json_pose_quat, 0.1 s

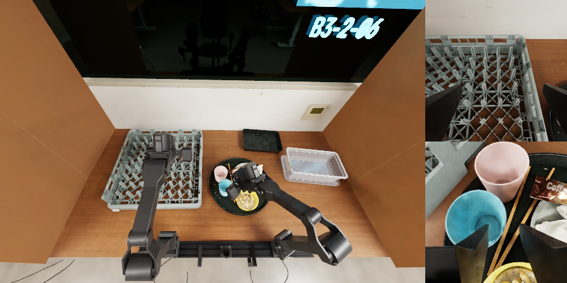R 283 -52 102, 41 46 -79, 62 -77 -13, 33. L 357 245 300, 77 0 -64, 1 -100 0, 86. Camera -77 79 901, 63 -2 -78, 0 -100 2
{"right": {"position": [0.283, -0.052, 0.102], "rotation": [0.163, -0.898, -0.297, -0.281], "gripper": 0.033}, "left": {"position": [0.357, 0.245, 0.300], "rotation": [0.000, 0.906, 0.004, 0.423], "gripper": 0.086}}

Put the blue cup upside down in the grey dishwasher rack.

{"right": {"position": [0.289, -0.046, 0.093], "rotation": [0.162, -0.898, -0.295, -0.282], "gripper": 0.032}}
